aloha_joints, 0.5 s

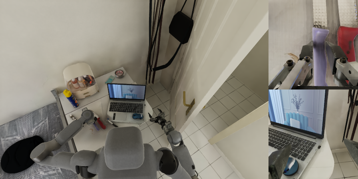R joints -103 54 53 137 36 -25 -11, 414 -220 176, 86 39 -33, 42 -91 3, 88. L joints 23 -22 22 -119 -144 16 -85, 385 320 29, 18 11 -98, 51 -86 0, 21. Camera -93 -30 1335, 53 -3 -85, -5 -100 0
[0.395, -0.383, 0.376, -2.075, -2.511, 0.279, -1.477, 0.24, -1.793, 0.945, 0.919, 2.389, 0.632, -0.433, -0.199, 1.00]

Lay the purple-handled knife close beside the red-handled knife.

[0.343, -0.403, 0.447, -2.054, -2.500, 0.233, -1.472, 0.00, -1.797, 0.902, 0.883, 2.392, 0.654, -0.415, -0.156, 1.00]
